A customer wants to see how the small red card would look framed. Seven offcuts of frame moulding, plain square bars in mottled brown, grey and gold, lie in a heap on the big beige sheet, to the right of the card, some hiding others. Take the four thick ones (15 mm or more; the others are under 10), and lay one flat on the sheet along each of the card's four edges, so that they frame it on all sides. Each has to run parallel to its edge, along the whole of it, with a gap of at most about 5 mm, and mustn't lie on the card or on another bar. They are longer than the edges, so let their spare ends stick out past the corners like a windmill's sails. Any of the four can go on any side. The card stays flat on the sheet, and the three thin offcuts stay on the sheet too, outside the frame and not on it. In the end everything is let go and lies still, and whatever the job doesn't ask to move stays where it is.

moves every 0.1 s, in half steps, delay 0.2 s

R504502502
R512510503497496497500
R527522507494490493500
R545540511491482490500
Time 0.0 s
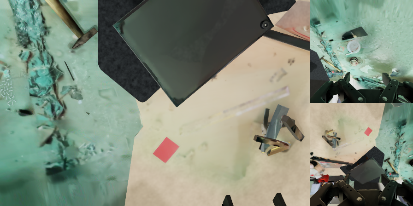C607 R571642175502588547400500504087 L387643181502588547400500505088

R564558514487474484500
R582574518485466480500
R597590518481458479500
R608606518477450477500
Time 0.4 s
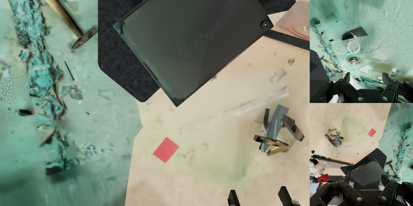C607 R575646176502590544400504498087 L387643181502588547400500505088

R616622513475444476500
R622634509474438475500
R623646503471434477500
R624656495470430478500
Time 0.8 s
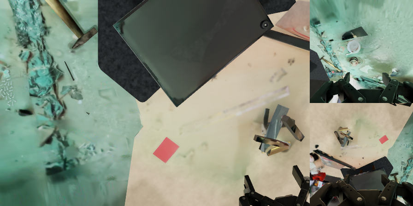C607 R588658178503593537403512478087 L387643181502588547400500505088

R620662489469426480500
R615666480469424482500
R610668473470424485500
R599666467469424487500
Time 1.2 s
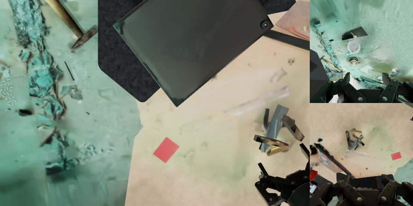C607 R603676178503596526415517449087 L387643181502588547400500505088

R590662463471426492500
R579654458472428494500
R568644458473432497500
R558632457477438499500
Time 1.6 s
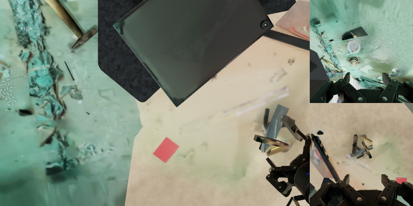C607 R615696175503599515437513424087 L387643181502588547400500505088

R546618459480444500500
R536600461484452502500
R527580468487462501500
R519558476490472502500
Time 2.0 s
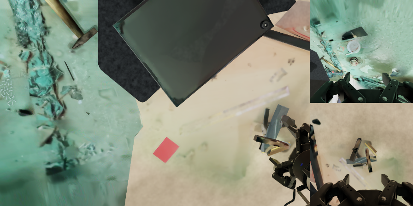C607 R622712170501600505459505409087 L387643181502588547400500505088

R512538483493482501500
R507522490496490500500
R504512495
R502506496
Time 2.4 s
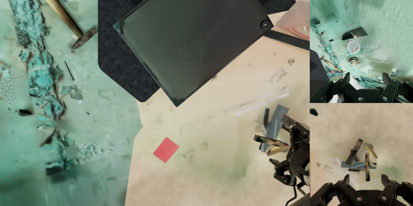C607 R625720167500600501472501404087 L387643181502588547400500505088

R501504498
hold
hold
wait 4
R503506497502500501460
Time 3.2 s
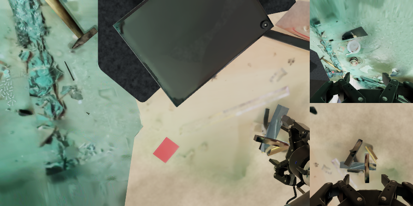C607 R625721167500600500473500404087 L387643181502588547400500505088

R507514494502500501460
R510520491502500501460
R512524488
R512528488500500500460
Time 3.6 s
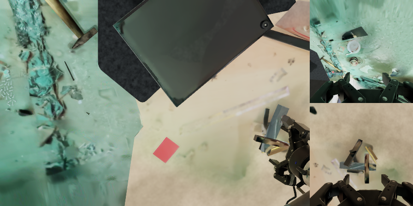C607 R626721166500600500473500404081 L387643181502588547400500505088

R513528486499500502471
R512530488499500502483
R512530488499500502483
R508532491500500500491
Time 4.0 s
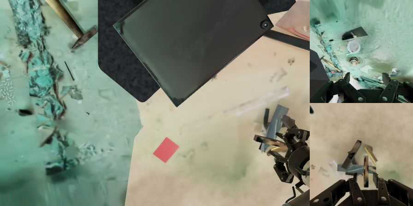C607 R627725165500600500473500404043 L387643181502588547400500505088

R508534492
R504530495
R503526497
R501520498
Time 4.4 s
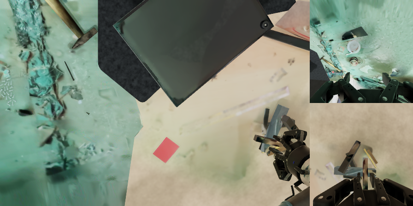C607 R628728163500600500473500404030 L387643181502588547400500505088

R501514498
R500508500
R500506500
R500502500500500500470
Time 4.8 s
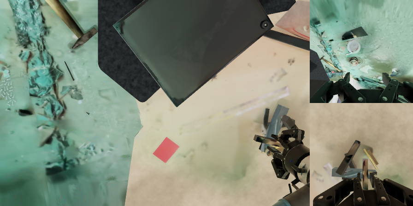C607 R629731163500600500473500404030 L387643181502588547400500505088

R500502500500500500470
R500500500500500500470
hold
R500500500500500500481
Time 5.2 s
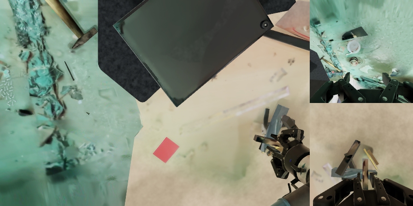C607 R629732163500600500473500404024 L387643181502588547400500505088

R500500500500500500485
R500500500500500500485
R500500500500500500485
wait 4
R500492500
R500486500
R500464500
R502440501
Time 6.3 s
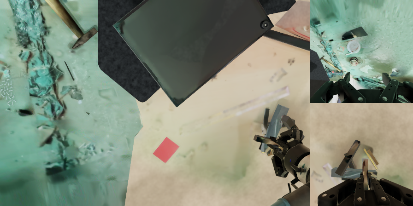C607 R628732163500600500473500404015 L387643181502588547400500505088

R487432499
R470430498
R470446498
R477464499
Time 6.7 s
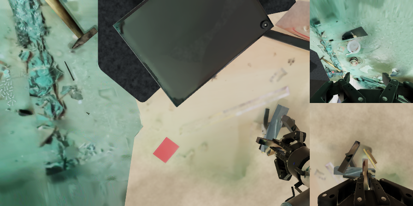C607 R628726163499600500473500404015 L387643181502588547400500505088

R485478500
R494488499
R497494501
R497496501
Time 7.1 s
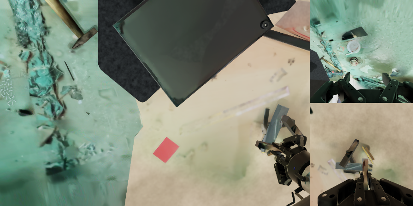C607 R625721163500600500473500404015 L387643181502588547400500505088

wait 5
R495502502
R477506512500504500490
R448514523500510500490
R413522534500516500490
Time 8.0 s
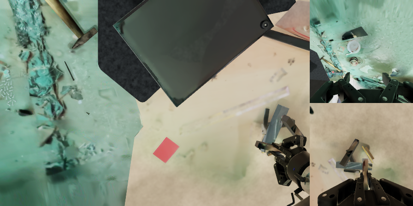C607 R624721163500600500473500404015 L387643181502588547400500505088

R378530545500522500490
R346536549500528500490
R321542547500532500490
R302546539500536500490
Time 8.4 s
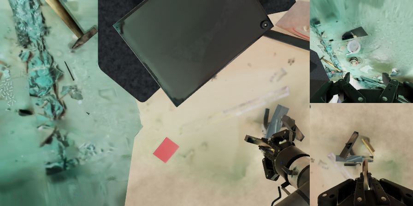C607 R615723167500600500468500405015 L387643181502588547400500505088

R292548528500536500490
R291548514500538500490
R299546502500536500490
R312542491500534500490
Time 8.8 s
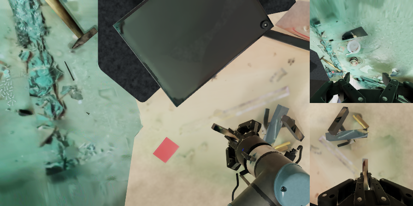C607 R593728172500600500455500411015 L387643181502588547400500505088

R335538483500530500490
R365532481500524500490
R401524481500518500490
R436516486500512500490
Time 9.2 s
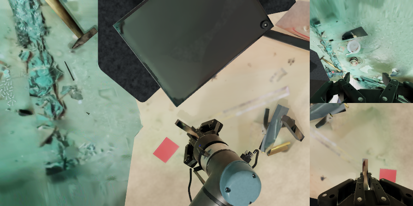C607 R570733172500600500442500418015 L387643181502588547400500505088

R465510491500508500490
R483506495
R493502497
R496502498
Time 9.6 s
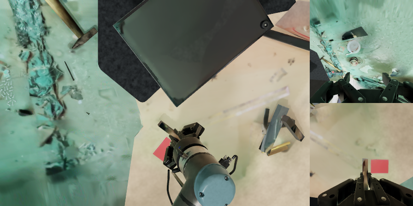C607 R560735170500600500437500422015 L387643181502588547400500505088

hold
hold
hold
hold
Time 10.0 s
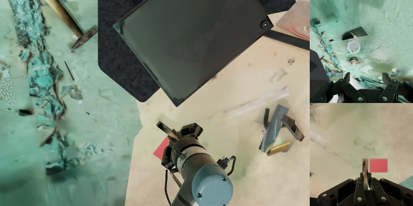C607 R560736170500600500437500423015 L387643181502588547400500505088

R497508497
R496514494
R494522493
R492526492
R494526493
R495526496
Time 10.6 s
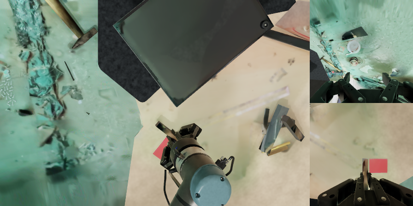C607 R559737170500600500437500423015 L387643181502588547400500505088

R497522497
R499518497
R498512499
R500508500
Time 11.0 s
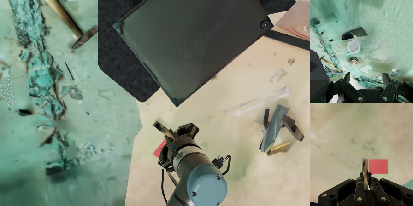C607 R558740169500600500437500423015 L387643181502588547400500505088

R500506500498500499514
R500504500498500499509
R500502500500500500509
R500500500500500500509
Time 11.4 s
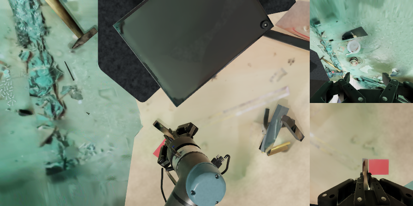C607 R558741169500600500437500423015 L387643181502588547400500505088

R502500501500500500506
hold
hold
hold
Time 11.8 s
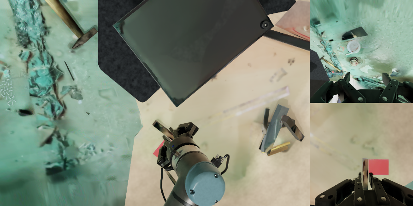C607 R558741169500600500437500423023 L387643181502588547400500505088

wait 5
R500490500
R500482500
R499472502500500500510
R499466502500500500510
R525444502500500500510
R549424502500500500510
